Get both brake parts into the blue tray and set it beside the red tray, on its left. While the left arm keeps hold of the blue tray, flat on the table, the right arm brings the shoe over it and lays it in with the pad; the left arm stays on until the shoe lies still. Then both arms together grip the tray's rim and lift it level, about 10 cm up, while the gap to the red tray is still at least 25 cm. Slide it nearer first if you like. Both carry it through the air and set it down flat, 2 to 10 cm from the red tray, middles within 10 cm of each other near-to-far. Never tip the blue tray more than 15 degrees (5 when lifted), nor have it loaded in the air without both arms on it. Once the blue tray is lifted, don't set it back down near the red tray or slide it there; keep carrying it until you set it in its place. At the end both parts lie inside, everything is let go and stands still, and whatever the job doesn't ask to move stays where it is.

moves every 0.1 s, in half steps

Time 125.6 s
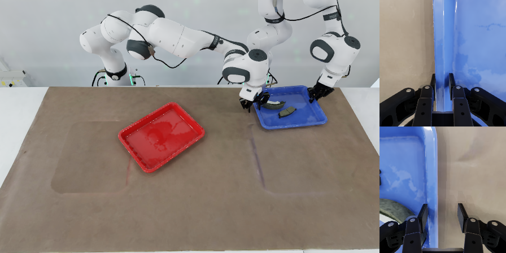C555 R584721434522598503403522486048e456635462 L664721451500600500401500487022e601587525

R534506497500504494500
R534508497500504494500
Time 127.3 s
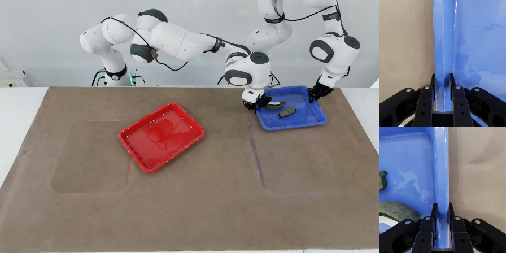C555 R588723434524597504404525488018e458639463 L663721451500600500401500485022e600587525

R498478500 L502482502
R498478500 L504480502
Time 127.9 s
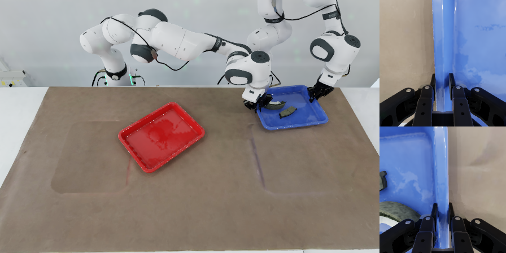C555 R588721433524597504404525488018e458639463 L663720451500600499401500484022e600587526

R498486504 L504488502
R498486504 L504490502
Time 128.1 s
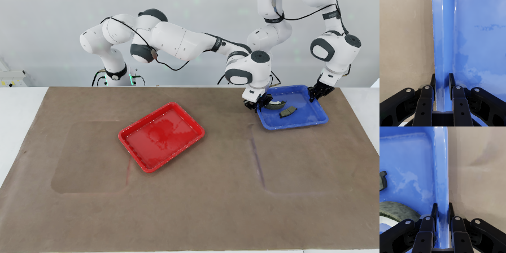C555 R588721433524597504404525488018e458639463 L663719451500600499401500484022e600587526

R496488506 L502492502
R496492506 L502494502
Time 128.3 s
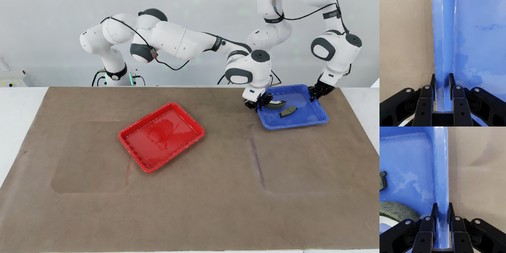C555 R589720433525597504404525487018e458638463 L664718451499600500401499484022e599587527

R496496506
R496498506
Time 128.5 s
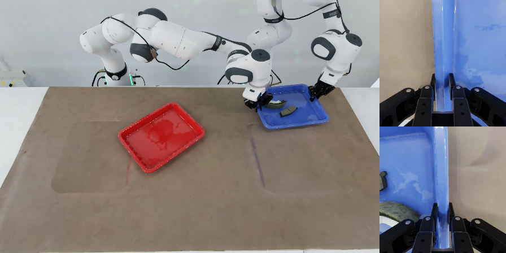C555 R589719433525597504404525487018e458638463 L664718451499600500401499484022e599587527

R496500506
R496502506 L502504502
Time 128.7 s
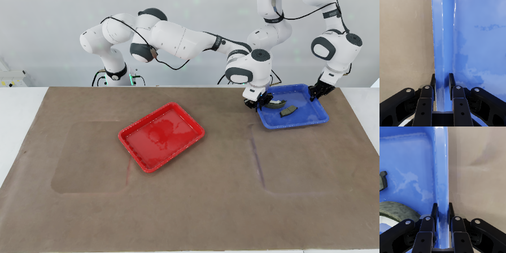C555 R588719433524597504404525487018e458638463 L664718451499600500401499485022e599587527

R496502504 L502502500
R496502504 L502502500
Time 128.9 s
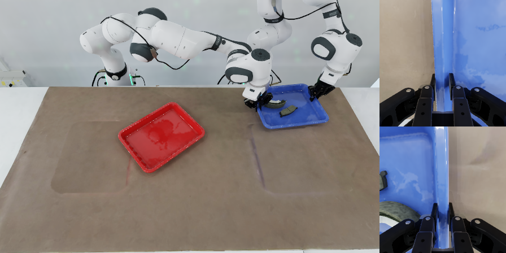C555 R588719434524597504404525487018e458638463 L663718452499600500401499485022e599587527

L504502498
L504502498
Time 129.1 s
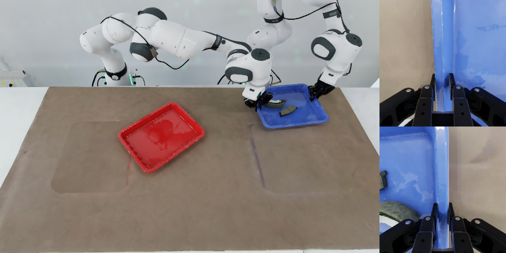C555 R588719434524597504404525487018e458638463 L663718452499600500401499486022e599587527

L504502498
R498500496 L504502498
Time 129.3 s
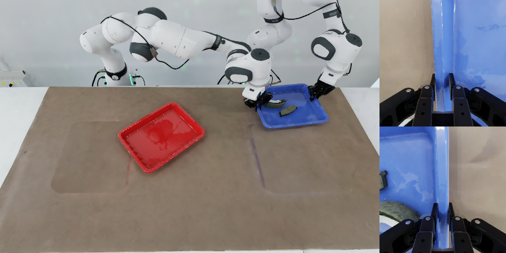C555 R588719434524597504404525487018e458637463 L663718452499600500401500486022e599587527

R498500496 L502502498
R498500496 L504502498
R498500496 L504502498
R498500496 L504502498
R498500496 L504502498
R498500496 L504502498
R498500496 L502502498
R498500496 L502502498
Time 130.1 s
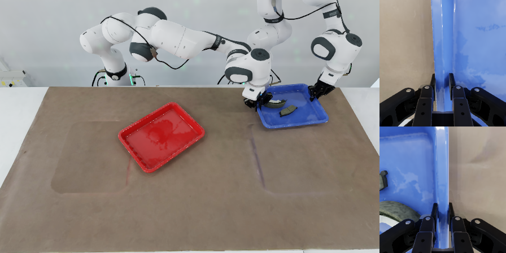C555 R588719434525597504404525487018e458637463 L663718452500600500401500486022e599587527

R498488496 L502488498
R498474498 L502474498
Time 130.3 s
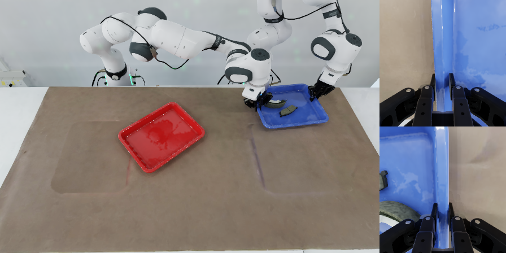C555 R588719434525597504404525487018e458637463 L663718452500600500401500486022e599587527

R498446498 L502444498
R498420498 L502416498
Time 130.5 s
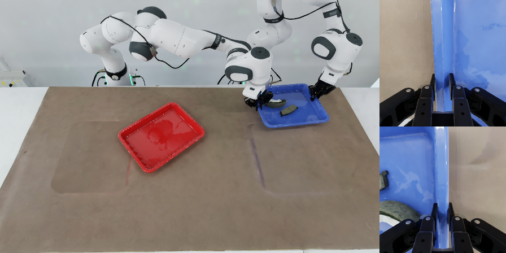C555 R589716434525597503404526487018e458636463 L664716451500600500401500486022e598587529

R496400500 L500392502
R494392502 L500380504
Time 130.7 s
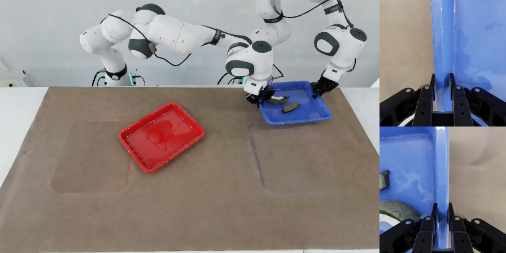C555 R589711433526597502404526487018e457634464 L664712451500600500401500487022e596588531

R494404502 L500390506
R494422504506502502490 L500404506
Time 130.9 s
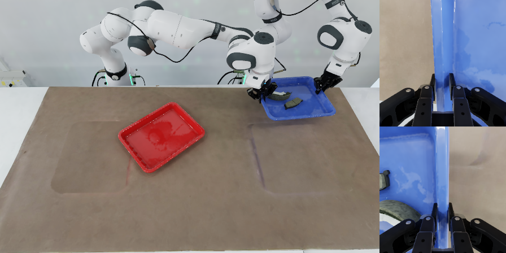C555 R589703433526597501404526486017e456632465 L664704451500600500401500487022e593589536

R490448500506500504490 L498428504
R484468496506500504490 L498444502
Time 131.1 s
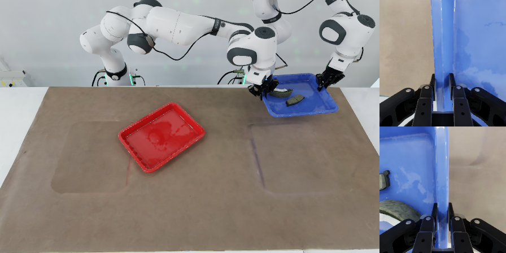C555 R589698433527596500404526486017e456630466 L664699451501600499401500487022e591591539

R474482489506500504490 L488458496
R466492483508500504490 L480466490
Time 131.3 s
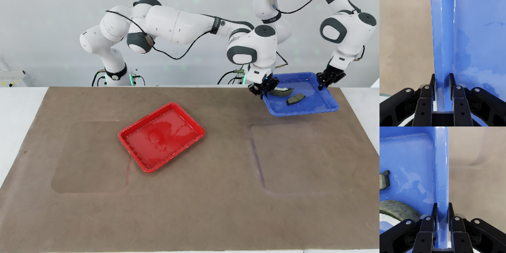C555 R588696433527596500405527487017e455629466 L664696450501600499401501487022e591591539

R447498473508500506490 L460472477
R429500465506502506490 L443478469
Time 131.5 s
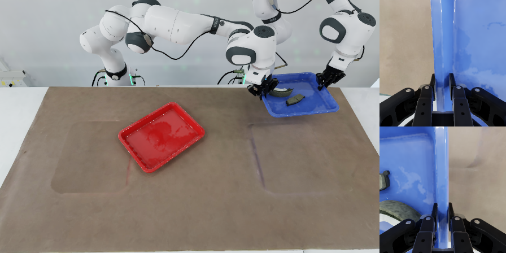C555 R587696432527596501405527487017e455629465 L662696449502600500401502486022e591591539

R411502458506502506490 L425480456
R399504454506502504490 L413482450500500504490
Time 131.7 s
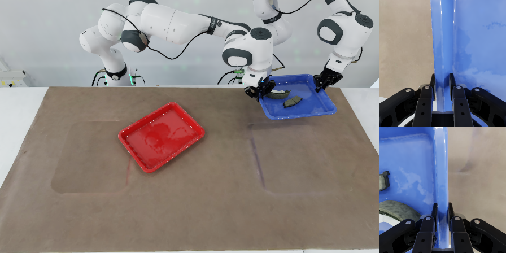C555 R582695427526596501404526487018e450625463 L657695445502600500401502486022e591591539

R393504454506502504490 L405484448
R389506454504502504490 L403486446500502506490
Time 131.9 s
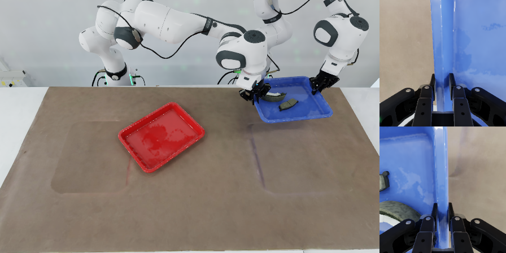C555 R575695423526596501404526488018e445621461 L650695440502600500401502487022e591591539

R391506456504502504490 L403488448500502506490
R393506458504502504490 L405488446502502506490
